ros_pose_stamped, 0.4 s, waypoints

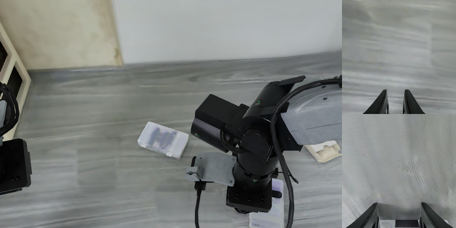R 159 -96 13, -1 -1 -100, 97 -26 -1, 40. L 179 280 122, 41 6 -91, 17 -99 1, 17. Camera -59 37 551, 62 -2 -79, -6 -100 -2
right_pose: {position: {x: 0.1586, y: -0.0957, z: 0.0133}, orientation: {x: 0.793, y: 0.609, z: -0.009, w: 0.001}}
right_gripper: {position: 0.0397}
left_pose: {position: {x: 0.1787, y: 0.2800, z: 0.1217}, orientation: {x: -0.974, y: -0.083, z: -0.212, w: 0.014}}
left_gripper: {position: 0.0169}

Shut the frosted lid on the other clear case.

right_pose: {position: {x: 0.1591, y: -0.1012, z: 0.0190}, orientation: {x: 0.791, y: 0.612, z: -0.007, w: 0.002}}
right_gripper: {position: 0.0401}
left_pose: {position: {x: 0.1788, y: 0.2799, z: 0.1218}, orientation: {x: -0.974, y: -0.084, z: -0.212, w: 0.015}}
left_gripper: {position: 0.0180}
